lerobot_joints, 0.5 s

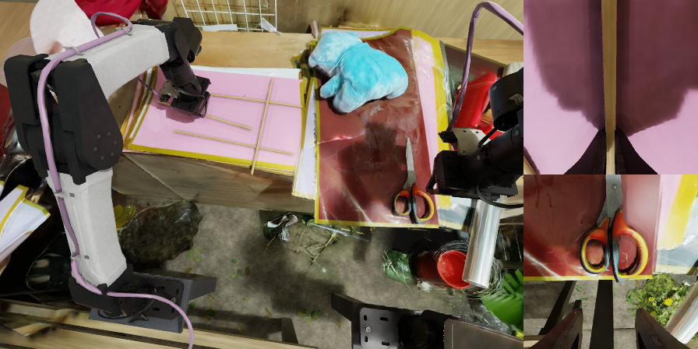R joints -7 90 68 -69 0 -4, 263 -311 133, -1 0 -100, -4 -100 0, 33. L joints -5 136 111 -62 1 -81, 466 235 37, 4 -2 -100, 97 -24 5, 5. Camera 87 -12 585, 36 10 -93, 12 -99 -6
{"right_j1.pos": -6.6, "right_j2.pos": 89.5, "right_j3.pos": 67.8, "right_j4.pos": -68.9, "right_j5.pos": 0.1, "right_j6.pos": -4.1, "right_grip.pos": 37, "left_j1.pos": -5.4, "left_j2.pos": 136.3, "left_j3.pos": 111.1, "left_j4.pos": -62.2, "left_j5.pos": 0.8, "left_j6.pos": -81.3, "left_grip.pos": 6}

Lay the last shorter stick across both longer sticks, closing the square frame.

{"right_j1.pos": -6.6, "right_j2.pos": 89.5, "right_j3.pos": 67.8, "right_j4.pos": -68.9, "right_j5.pos": 0.1, "right_j6.pos": -4.1, "right_grip.pos": 37, "left_j1.pos": -5.7, "left_j2.pos": 133.0, "left_j3.pos": 121.6, "left_j4.pos": -75.6, "left_j5.pos": 0.7, "left_j6.pos": -80.5, "left_grip.pos": 0}
